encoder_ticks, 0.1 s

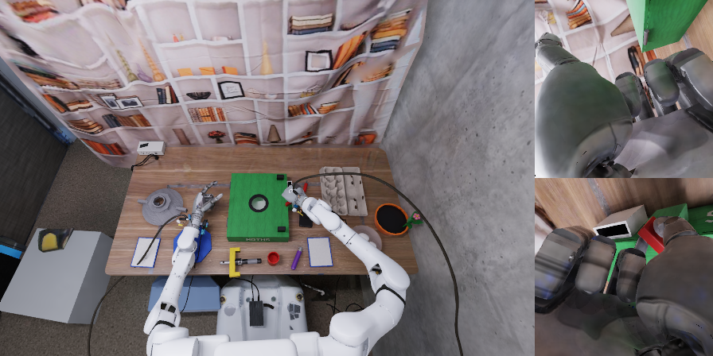R joints -11 -57 -60 -104 -45 1 33, 609 -153 100, 20 -25 -95, -90 -44 -8, 13, tips -45 -152 228, -44 -171 228, -19 -138 132, 1 -142 128, 18 -151 119. L joints 48 28 20 -74 -36 -15 -3, 646 193 146, 37 -93 2, 83 32 -46, 94, tips -91 113 220, -95 225 217, -42 139 132, -21 145 131, -2 149 119. Camera 58 -13 1304, 49 -2 -87, -1 -100 1
1918,1404,1361,869,1531,2059,2422,13,-45,-152,228,-44,-171,228,-19,-138,132,1,-142,128,18,-151,119,2597,2370,2272,1208,1639,1872,2011,94,-91,113,220,-95,225,217,-42,139,132,-21,145,131,-2,149,119

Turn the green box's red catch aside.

1965,1394,1338,933,1492,2238,2339,5,-45,-152,228,-44,-171,228,-19,-138,131,1,-142,128,18,-151,119,2597,2370,2272,1208,1639,1872,2011,94,-91,113,220,-95,225,217,-42,139,132,-21,145,131,-2,149,119
